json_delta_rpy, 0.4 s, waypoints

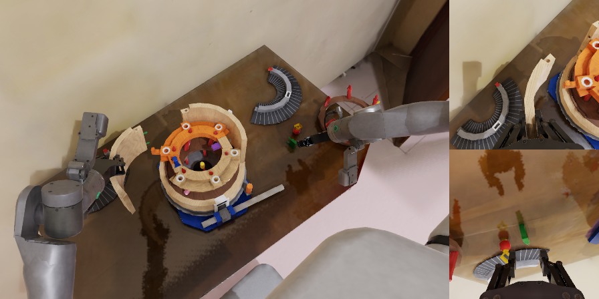R 341 -446 79, 48 5 -88, 23 96 17, 33. L 564 24 232, 56 -46 -69, -69 -72 -9, 13. Camera 130 48 901, 37 -31 -88, -65 -76 0

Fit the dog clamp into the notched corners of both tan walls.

{"right": {"position": {"x": 13.3, "y": 0.5, "z": -23.0}, "rotation": {"roll": -10.5, "pitch": -0.9, "yaw": 11.8}, "grip": 0.45}, "left": {"position": {"x": 0.7, "y": -67.1, "z": -9.1}, "rotation": {"roll": -3.7, "pitch": 4.3, "yaw": 5.0}, "grip": 0.00}}
